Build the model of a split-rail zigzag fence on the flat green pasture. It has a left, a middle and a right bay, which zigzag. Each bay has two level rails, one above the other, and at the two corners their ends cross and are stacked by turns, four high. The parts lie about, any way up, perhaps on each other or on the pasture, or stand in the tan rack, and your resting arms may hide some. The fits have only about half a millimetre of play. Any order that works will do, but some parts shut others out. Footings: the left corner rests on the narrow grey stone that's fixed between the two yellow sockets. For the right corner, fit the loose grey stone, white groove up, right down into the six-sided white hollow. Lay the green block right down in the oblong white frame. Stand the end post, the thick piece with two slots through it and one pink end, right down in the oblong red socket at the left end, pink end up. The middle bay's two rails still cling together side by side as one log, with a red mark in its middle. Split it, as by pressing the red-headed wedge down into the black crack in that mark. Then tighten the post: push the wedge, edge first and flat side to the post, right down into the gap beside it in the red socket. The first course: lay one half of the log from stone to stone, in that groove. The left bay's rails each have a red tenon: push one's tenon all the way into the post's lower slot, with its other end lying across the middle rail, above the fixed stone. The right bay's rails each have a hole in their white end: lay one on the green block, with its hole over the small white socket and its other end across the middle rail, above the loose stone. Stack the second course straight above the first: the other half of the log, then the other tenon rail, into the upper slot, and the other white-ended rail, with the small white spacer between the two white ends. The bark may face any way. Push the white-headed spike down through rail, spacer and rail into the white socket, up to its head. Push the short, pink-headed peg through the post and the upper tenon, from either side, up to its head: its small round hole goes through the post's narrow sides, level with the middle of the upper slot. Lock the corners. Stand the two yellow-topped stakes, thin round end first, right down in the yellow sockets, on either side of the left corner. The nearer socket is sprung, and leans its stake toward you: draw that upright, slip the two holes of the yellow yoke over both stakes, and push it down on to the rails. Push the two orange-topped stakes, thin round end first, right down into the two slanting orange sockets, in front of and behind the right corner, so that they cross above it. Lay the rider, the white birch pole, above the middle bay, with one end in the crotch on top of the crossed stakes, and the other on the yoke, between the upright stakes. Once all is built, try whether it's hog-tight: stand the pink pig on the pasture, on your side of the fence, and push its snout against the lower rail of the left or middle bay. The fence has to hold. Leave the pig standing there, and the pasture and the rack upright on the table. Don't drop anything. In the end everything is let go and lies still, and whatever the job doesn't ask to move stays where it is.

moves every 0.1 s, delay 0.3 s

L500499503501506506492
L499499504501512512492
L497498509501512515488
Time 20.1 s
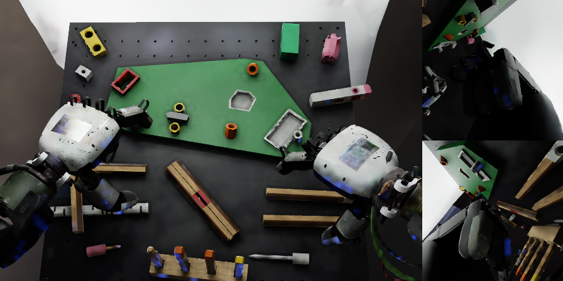C569 R534704303426559467551517416096 L470698318579561500515479597095

L493498514502510516490
L494499515502509517486
L495500515503508518490
L498501515502507518486
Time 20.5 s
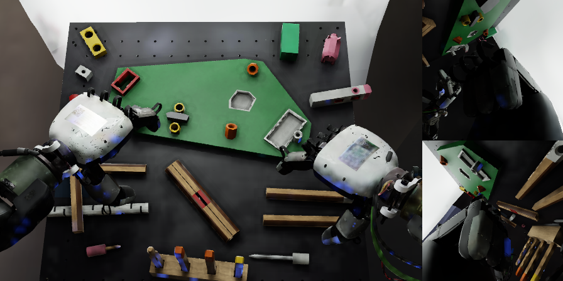C569 R534704303426559467551517416096 L471698319570571491531481593087

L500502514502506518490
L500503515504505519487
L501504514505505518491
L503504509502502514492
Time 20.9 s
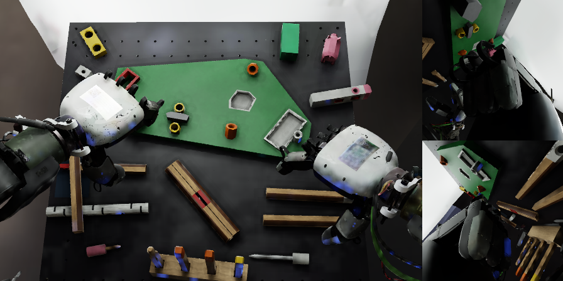C569 R534704303426559467551517416096 L469698325546588487548488587069

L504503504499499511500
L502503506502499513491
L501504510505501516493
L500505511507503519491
